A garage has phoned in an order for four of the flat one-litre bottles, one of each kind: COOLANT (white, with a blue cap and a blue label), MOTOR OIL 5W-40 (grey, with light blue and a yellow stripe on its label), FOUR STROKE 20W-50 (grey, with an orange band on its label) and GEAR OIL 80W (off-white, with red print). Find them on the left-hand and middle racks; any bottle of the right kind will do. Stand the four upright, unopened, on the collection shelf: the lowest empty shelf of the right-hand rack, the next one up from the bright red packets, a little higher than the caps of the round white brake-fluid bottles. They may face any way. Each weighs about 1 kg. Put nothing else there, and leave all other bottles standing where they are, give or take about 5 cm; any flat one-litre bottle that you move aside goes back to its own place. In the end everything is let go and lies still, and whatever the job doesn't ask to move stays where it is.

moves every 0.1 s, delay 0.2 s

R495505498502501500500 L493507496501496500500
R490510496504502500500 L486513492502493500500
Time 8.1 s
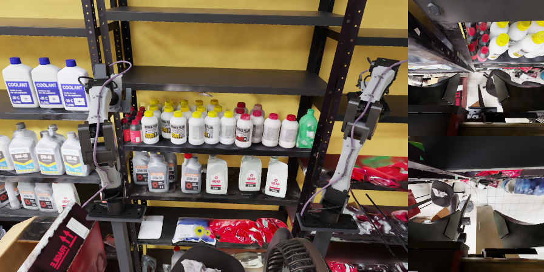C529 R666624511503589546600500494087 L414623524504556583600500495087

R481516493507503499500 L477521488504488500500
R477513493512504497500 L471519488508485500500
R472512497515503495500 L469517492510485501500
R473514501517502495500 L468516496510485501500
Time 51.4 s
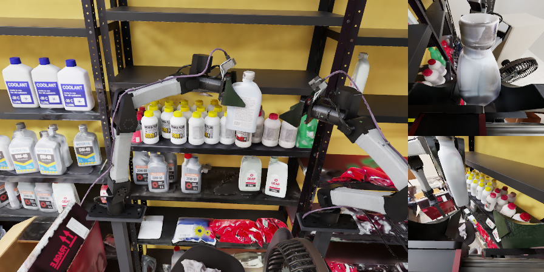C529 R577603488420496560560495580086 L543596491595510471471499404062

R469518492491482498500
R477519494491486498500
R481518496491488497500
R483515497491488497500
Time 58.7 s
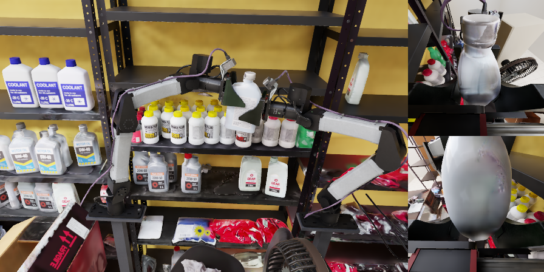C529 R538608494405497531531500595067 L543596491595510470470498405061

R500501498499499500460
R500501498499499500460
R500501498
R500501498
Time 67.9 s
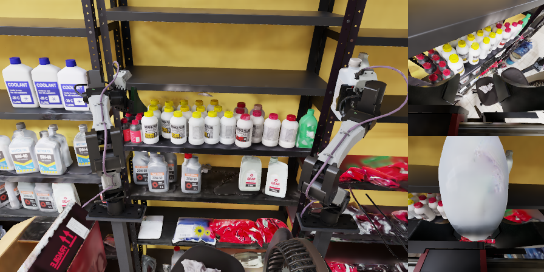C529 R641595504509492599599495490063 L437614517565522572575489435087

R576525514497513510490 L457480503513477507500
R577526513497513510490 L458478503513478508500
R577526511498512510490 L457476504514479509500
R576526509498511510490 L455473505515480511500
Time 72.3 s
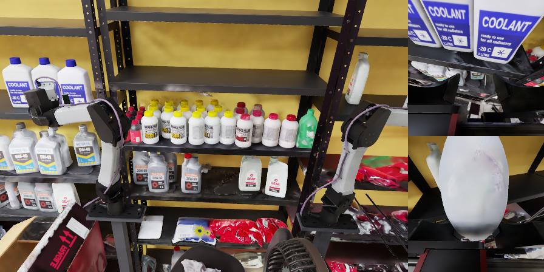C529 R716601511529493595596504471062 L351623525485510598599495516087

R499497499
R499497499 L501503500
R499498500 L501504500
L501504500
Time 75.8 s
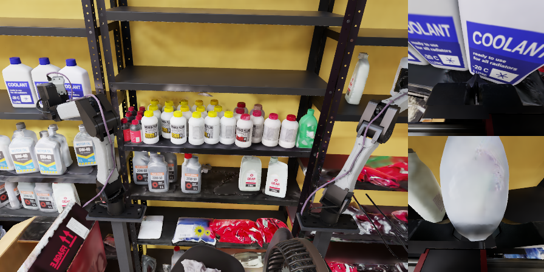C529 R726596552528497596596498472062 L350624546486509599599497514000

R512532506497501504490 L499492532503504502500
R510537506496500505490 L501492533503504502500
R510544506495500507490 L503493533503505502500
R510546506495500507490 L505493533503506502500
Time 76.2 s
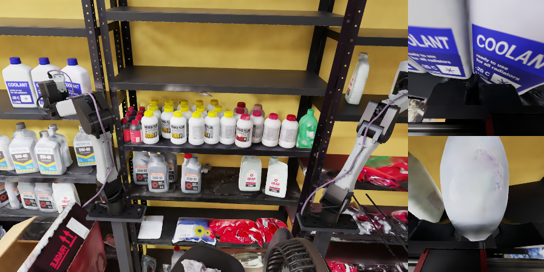C529 R727600553529501596596500471062 L348624553486509599599497514000

R509538506496500506490 L505494526503505502500
R508536506496500505490 L506494524503505502500
R508534506497499505490 L507493523503506502500
R507534506497499505490 L507493524503506502500
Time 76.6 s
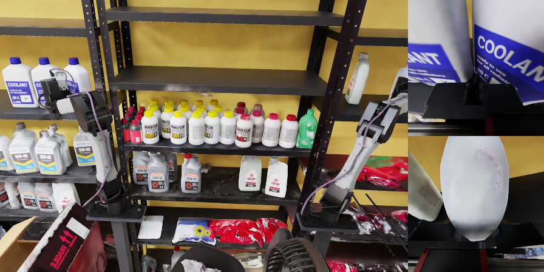C529 R728608554530507595595504470062 L348624558488509599599498513000

R507534506497499505490 L507494523503506502500
R506534507497499505490 L508494522502506501500
R507534506497499505490 L508494522502506501500
R507534506497499505490 L508494523502507501500
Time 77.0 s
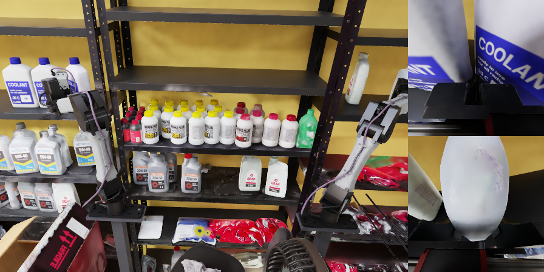C529 R728609554530507595595504469062 L348624561489509599599498511000

R506534505497499505490 L508495522502506501500
R506534506497499506490 L507497520502506501500
R506534506497499506490 L506498517502505501500
R505533505496499506490 L506498515502505501500
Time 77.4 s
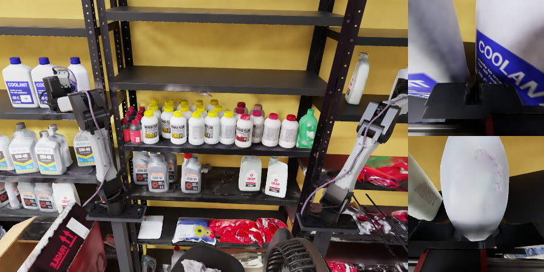C529 R728609554530507595595504469062 L348623565491508599600499509000

R505532504496499507490 L506498514502505501500
R504531504496499507490 L506498514502505501500
R503530504495499507490 L506498514502505501500
R502530503495499508490 L506498514502505501500
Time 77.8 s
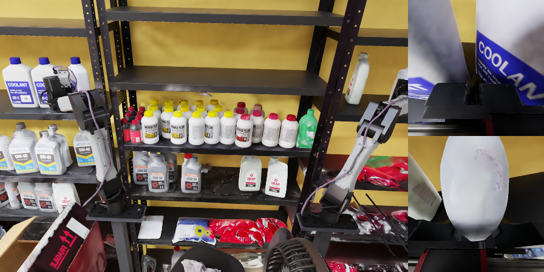C529 R729609554530505595595503470062 L348623565491508599600499509000

R502530502495500508490 L505498511502504500500
R502529501494500509490 L504498509501503500500
R501529501494500509490 L503498507
R501529500494500509490 L502499504
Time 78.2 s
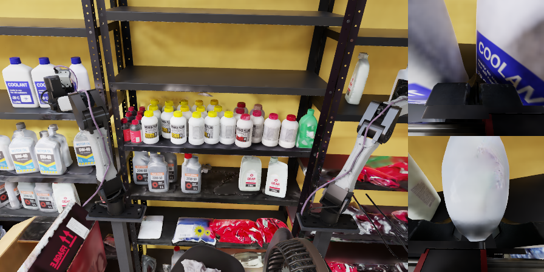C529 R730609555530503595595501470062 L349623567494507600600499507000

R501529500494500509490
R501528500494500509490
R501528501494500509490
R497513500497499505526 L500497494
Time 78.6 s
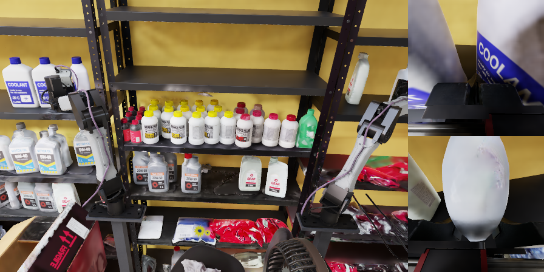C529 R730609555530503595595501470062 L350622569495507600600499505000

R493498500499498501526 L500495489
R490486499501497497523 L500493484
R489481498501497497500 L502485474
R489479497501497497500 L504477466
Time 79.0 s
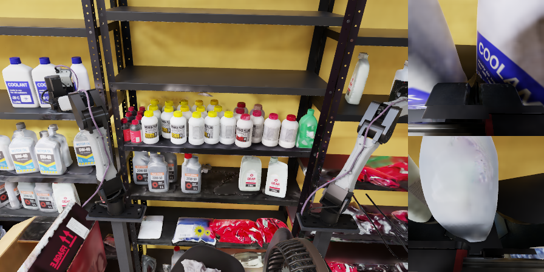C529 R730611555530504595595502470086 L350622569495507600600499505000

R485480486502497497500 L507468458500501500500
R482480476502497497500 L506462453
R476480464501497497500 L508464453500500501500
R473466453503498494500 L509466455
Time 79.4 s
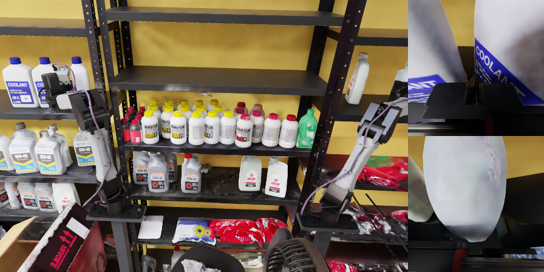C529 R730613555529505596596503471086 L351617563498506600600499502000

R471453446505498491500 L512467456499500500500
R469450447506497490500 L516466457499501500500
R463458454505496491500 L520466457
R459470460503495492500 L524467458499502501500
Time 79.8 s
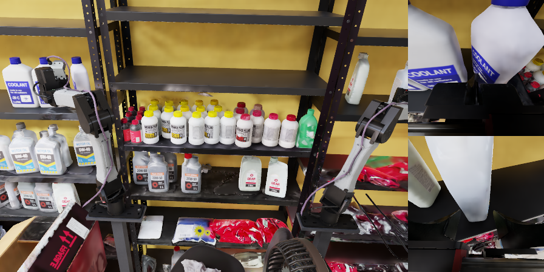C529 R726616543529508595595506470086 L354608553500505600600498500000

R453480466502494494500 L525471460
R451482468501493494500 L524474463498502501500
R449484472501492493500 L521481467
R447485476501492493500 L517485471
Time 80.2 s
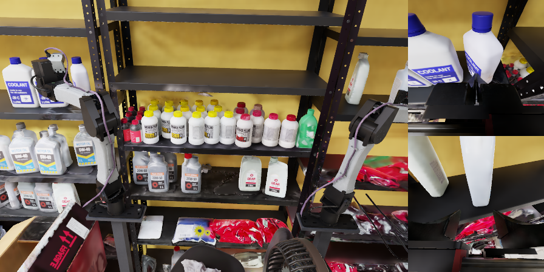C529 R718616531528507596596506472086 L360599545504504600600498496000

R446490481500492493500 L511492477
R446493484500492494500 L506494482
R447496487500491494500 L503495485499498502500
R447499489500490494500 L502495486500497503500
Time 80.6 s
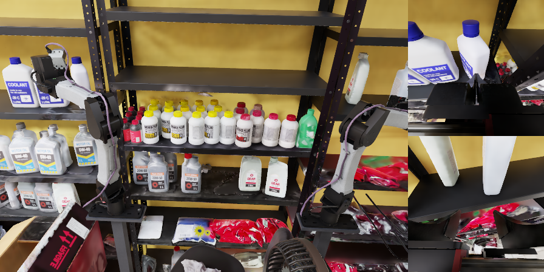C529 R706619524523508597597505477086 L365595540507505600600497493000

R447501492500490495500 L501495486500497503500
R446502493499490495500 L500495487500497503500
R445502496499489495500 L501496488500497503500
R445504496499488495500 L502498493
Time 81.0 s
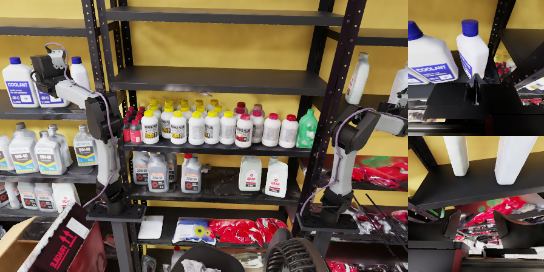C529 R694625520517510598598505482086 L365595539507505600600497493000

R445508496499488497500 L501501497
R445512496499488498500 L498504500
R445513496498488498500 L497506501
R446513496498488498500 L497505501
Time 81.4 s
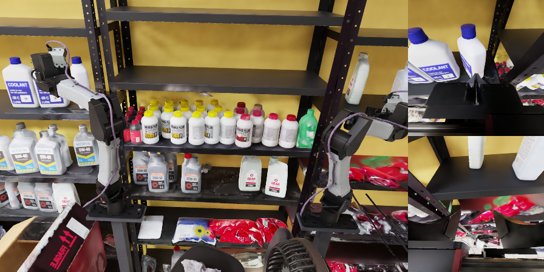C529 R680630520509511599600503491086 L366592536505505600600500495000

R447514496498487498500 L497505501
R447517495498487499500 L497505501
R448519495498486500500 L497505501
R448519495498486500500 L498503501
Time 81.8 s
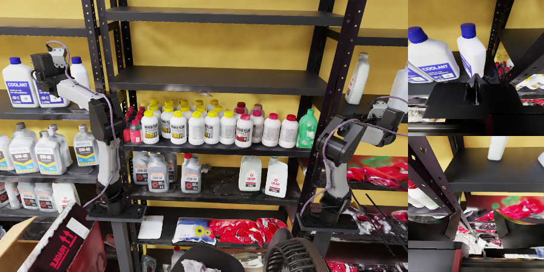C529 R667636520499513599600501501086 L366593536505505600600500495000

R449519495498486500500 L498502501
R449519494498485500500 L498501501
R449518494498485499500
R450519494498484499500
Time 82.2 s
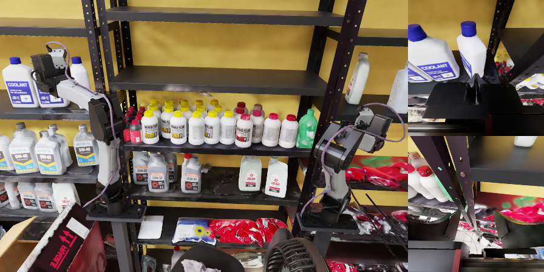C529 R654645519487516598599502513086 L366594536505506600600499495000

R450519493498483499500
R451520493498483500500
R451520492499483499500
R451520492500482499500
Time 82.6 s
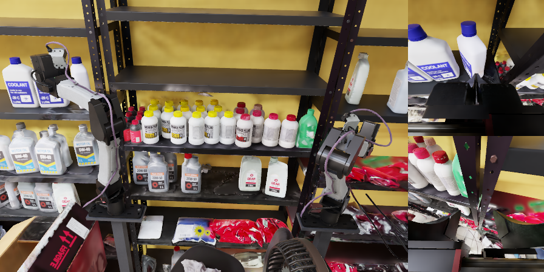C529 R640652519473519594596502527086 L366594536505506600600499495000

R454518493501482498500
R456515495502482497500
R457515496503481496500
R457517497503481497500
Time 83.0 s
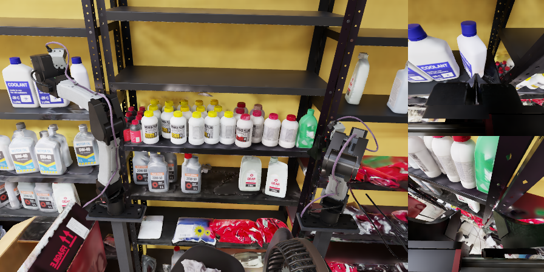C529 R626662517458523588591506542086 L366594536505506600600499495000

R459518497503482497500
R460517497504482497500
R461515498505482497500
R463515499505483497500
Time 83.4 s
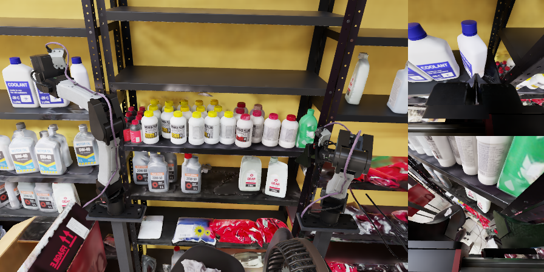C529 R613671516442525578581507558086 L366594536505506600600499495000

R463515500505483496500
R464514501506484496500
R465515502506485496500
R467516503506487496500
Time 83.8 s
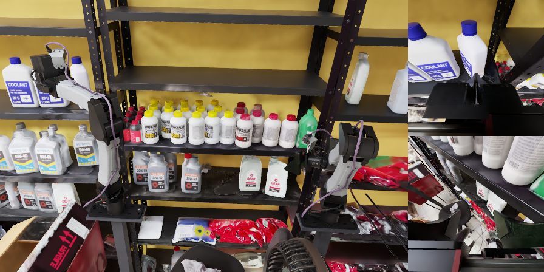C529 R600680515429527565569508572086 L366594536505506600600499495000

R468516504507488496500
R468516505507489496500
R468516506508490497500
R469515508508491497500
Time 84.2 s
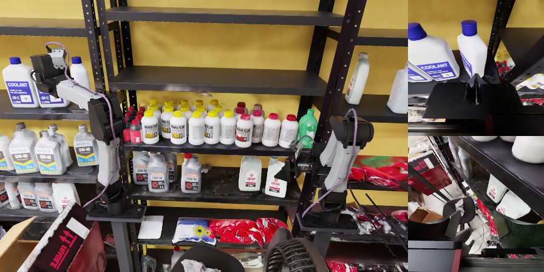C529 R588690513419530551556509583086 L366594536505506600600499495000

R469513511509492498500
R468510516509492499500
R467509521510493500500
R466509522509494501500
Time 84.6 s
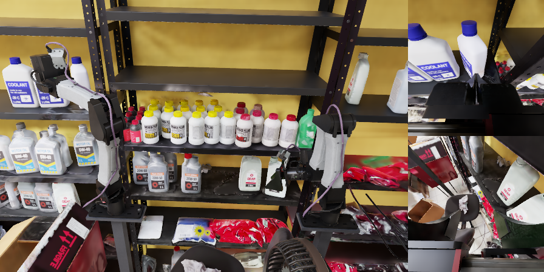C529 R577701510414533540545509589086 L366594537505506600600499495000

R465511520508495501500
R465512519507495502500
R464512520506496502500
R464513521506496503500
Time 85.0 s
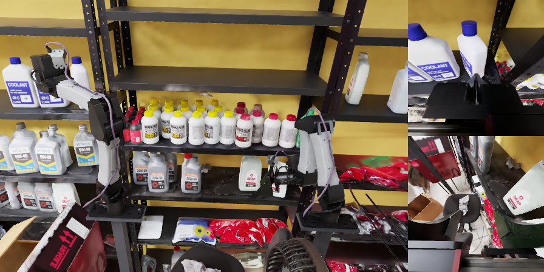C529 R566710511411533532536506593086 L366594537505506600600499495000

R463512522505497503500
R463513523504497503500
R463512524503498504500
R463513524503498504500
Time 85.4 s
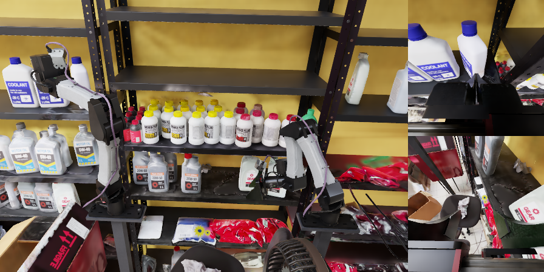C529 R555718514409531526529503596086 L366594537505506600600499495000

R463513525502499504500
R462512525502499505500
R462509528502500506500
R462508529502501506500
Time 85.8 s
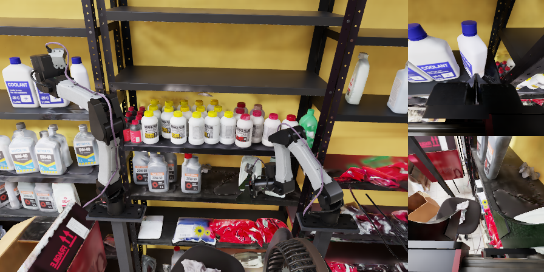C529 R544726520407528523525502597086 L366594537505506600600499495000

R463504531502502507500
R462501533502502508500
R464497536502503509500
R465493538501504509500
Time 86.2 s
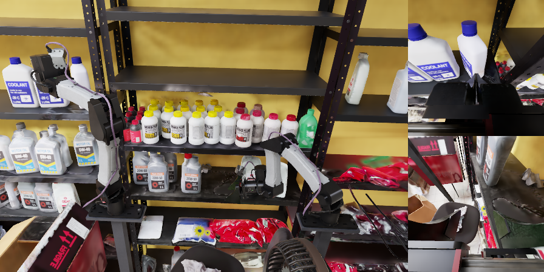C529 R532731526405522522523501597086 L366594537505506600600499495000

R476491528500504507500
R479487527500504506500
R482488526500503506500
R480487528500503506500
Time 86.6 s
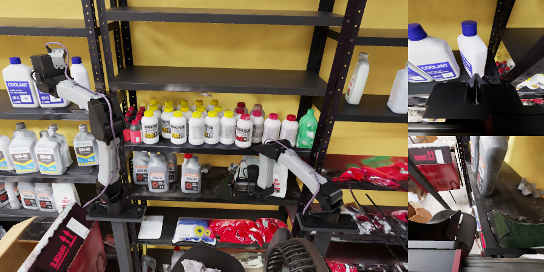C529 R523732535404513524524500597086 L366594537505506600600499495000

R484490522499503504500
R487491518498503503500
R488492516498502502500
R489493516498502502500
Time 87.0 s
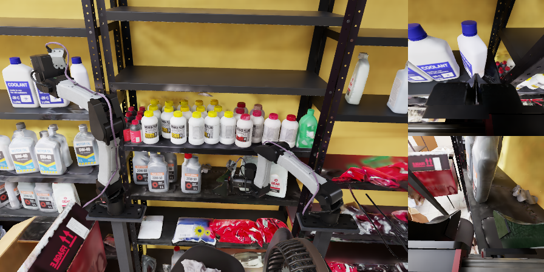C529 R519730541404507526526499597086 L366594537505506600600499495000

R490494516498502501500
R490495515497502501500
R491496514497502501500
R491496514496502501500
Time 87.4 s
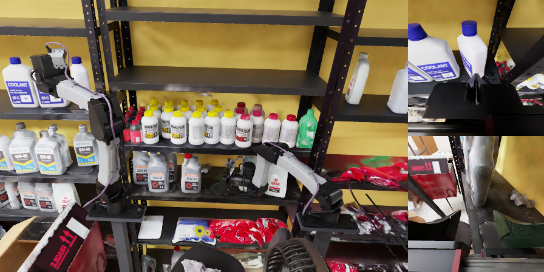C529 R516728544404504527527499596086 L366594537505506600600499495000

R491497514496502500500
R493497512496502500500
R494498510497502499500
R495499508496502499500
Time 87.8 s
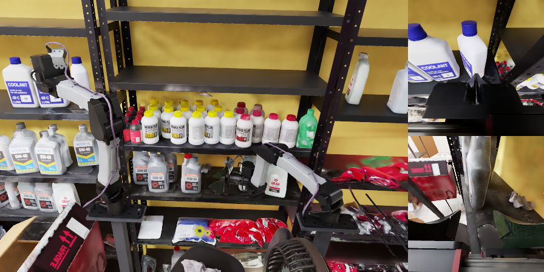C529 R515727546404502527527499596086 L366594537505506600600499495000

R496499507497502499500
R496498508497502499500
R495498507497502499500
R496498506
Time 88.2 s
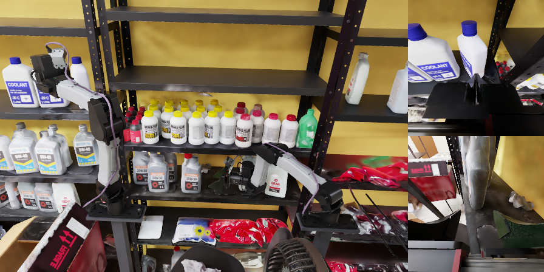C529 R515727547404502527527500596086 L366594537505506600600499495000

R496497504
R497496503
R498494503
R498493502
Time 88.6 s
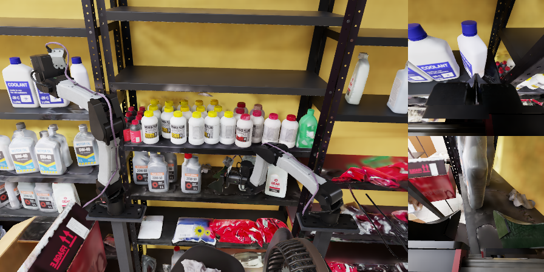C529 R514729548404505529529502596086 L366594537505506600600499495000

R499493502
R499492502
R499492502
R499493502
R499493502
R499493502
R499493502
R499493502
R499493502
R499494501
R499496501
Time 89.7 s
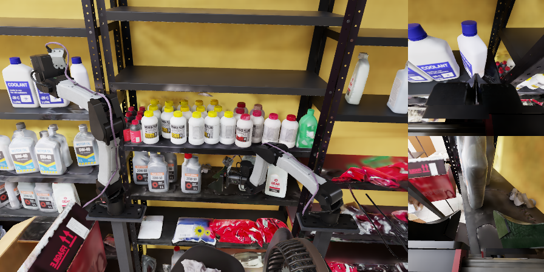C529 R514729548404505529529503596086 L366594537505506600600499495000

hold
hold
hold
R488501504501495502500 L501500503500500500540
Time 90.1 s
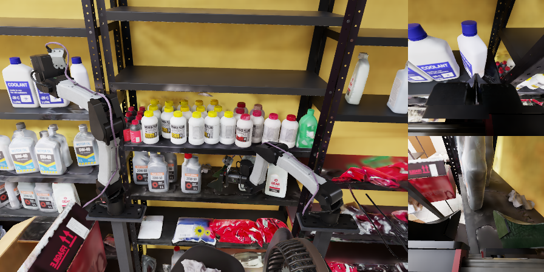C529 R514727548404504529529502596086 L366594537505506600600499495000

R476502509501490503500 L501500505500499500540
R465508510500489502500 L502500509500499500540
R464533499494488498500 L501500512500498500540
R500500500500500500500 L500500500500500500540
R500500500500500500500 L500500500500500500525
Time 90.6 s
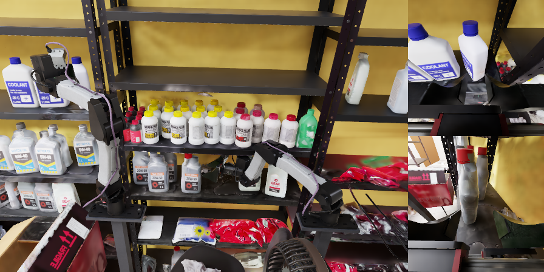C529 R507717556404494526526495596086 L365594537504506600600499496053

R510502494 L501499499500501500507
R503498501 L502500501
R503499501 L502499501
R503499501 L502500500
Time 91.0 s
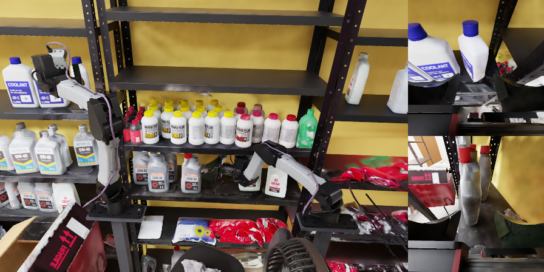C529 R505718555403495524524496597086 L365594538504506600600499496086

R502508497500500500500 L503500510500499500500
R502517494498499499500 L503501519501498499500
R501525491496499498500 L503502525501496499500
R500532489495498497500 L503502527502496499500
R498538487493498496500 L499502526502493499500
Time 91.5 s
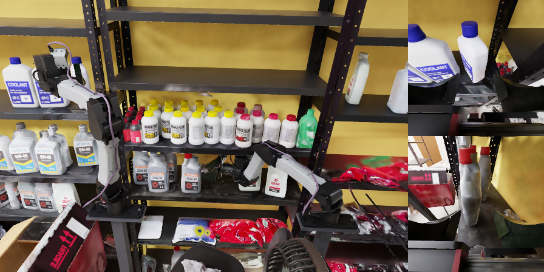C529 R504717555403494524524495597086 L366594540504506600600499496086

R497546487492498495500 L497502525502492499500
R493550485490498494500 L495503526502490499500
R490553484489497494500 L493504526501488499500
R487552486489497493500 L492504525502486499500
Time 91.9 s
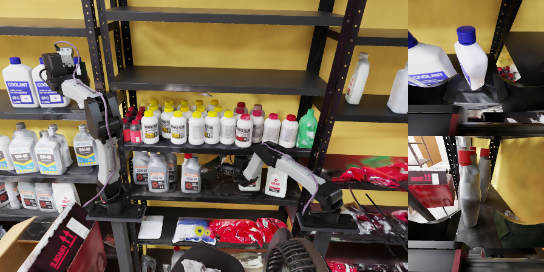C529 R503717556403493523524494597086 L367594548500504600600500500086

R487550489489498493500 L490503523502484499500
R487549491489499493500 L489501520502483500500
R487549492489499493500 L487503518502482500500
R488550492489500492500 L486504517502482500500
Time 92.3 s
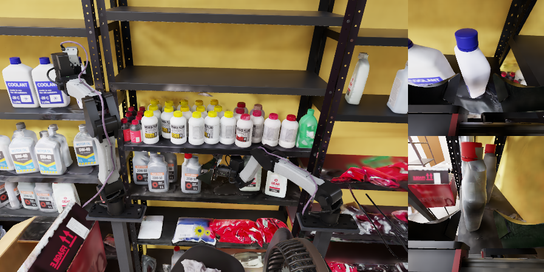C529 R497720555402493520521495598086 L367595556490504599599500510086

R488552492489500492500 L486504516502482499500
R489551493489500492500 L486505515502482499500
R490551494490501492500 L486504514502483499500
R496550493490501492500 L488502510502486500500
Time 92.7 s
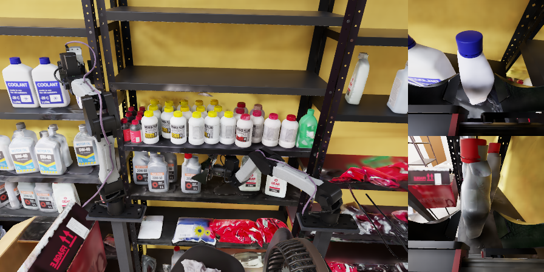C529 R491720555402493518518496598086 L365597561475504597597500525086

R499547493490501493500 L491498506502489500500
R501543494491501493500 L494494504503492501500
R501540495492502494500 L497492504504494501500
R500538494493501494500 L499491505504496501500
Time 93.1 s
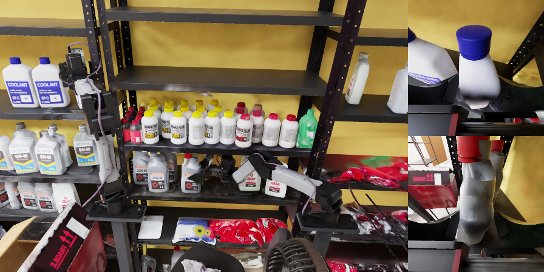C529 R487721556402494517518496598086 L362599563464505593593500536086

R500538494493501495500 L500491506504496501500
R500539493493501494500 L500491506504496501500
R501542492492501494500 L500492506504497501500
R503543492492501494500 L500491504504498501500
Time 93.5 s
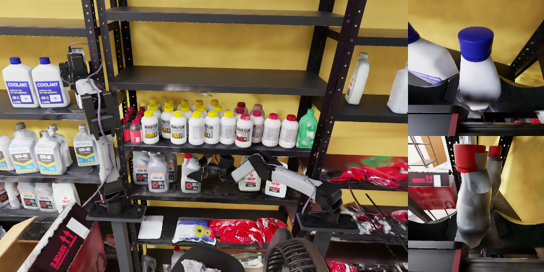C529 R485719557402493517518495598086 L361599564460505592592501540086

R504543492492501494500 L500492504503499500500
R505544491492501494500 L501492504503499500500
R505544491492501493500 L501492504503499500500
R505544491492501494500 L502495503
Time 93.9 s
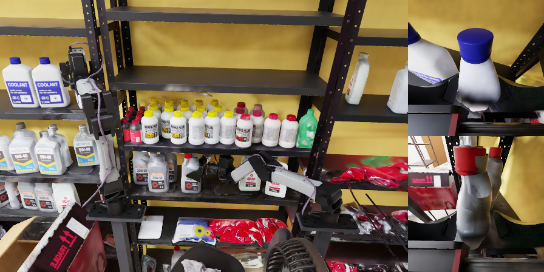C529 R485718557402492517517495598086 L361598564459504591591501541086

R505540492493501494500 L501497502
R504529494495501496500 L500497501
R502512498497501498500 L500499500
R500498501
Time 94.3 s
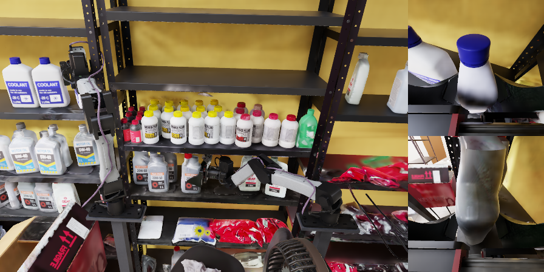C529 R486728555402498518518500598086 L361597565458502591591500542086

R499494501
R499494501
R499494501
R499494500
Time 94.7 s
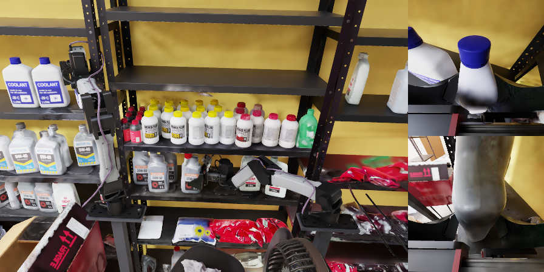C529 R486731555402500519519502598086 L361597565458501591591500542086

R499494500
R499494501
R499495500
R499495500
R499495500
R499494501
R499493502
R499492502
R499492502
R499492502
R499492502
R499493502
R499494501
